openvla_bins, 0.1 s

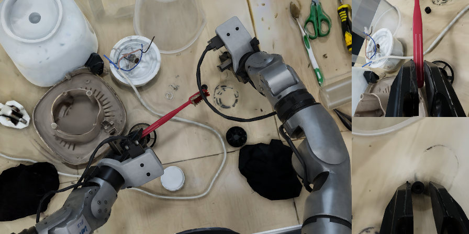R 105 -127 998, -32 -29 90, 82 -56 11, 19. L -63 34 878, 42 -62 66, 48 77 42, 10. Camera 964, 0 -20 -98

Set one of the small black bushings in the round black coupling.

127 128 128 128 126 128 21 128 128 128 128 128 128 0
